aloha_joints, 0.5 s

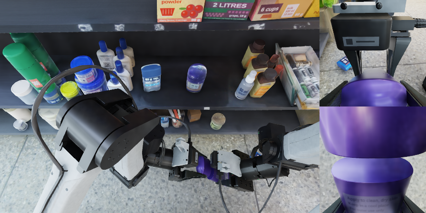R joints -13 109 27 -12 -33 -98, 201 -184 -71, 7 54 -84, 99 -13 0, 51. L joints -39 139 38 77 56 21, 212 -120 -19, -12 -97 -23, -99 13 -1, 51. Camera 54 4 554, 53 0 -85, 0 -100 0
[-0.674, 2.427, 0.663, 1.337, 0.975, 0.374, 0.52, -0.233, 1.910, 0.474, -0.207, -0.577, -1.702, 0.52]

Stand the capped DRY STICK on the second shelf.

[-0.689, 2.447, 0.674, 1.330, 0.963, 0.376, 0.10, -0.208, 1.880, 0.469, -0.212, -0.580, -1.670, 0.09]
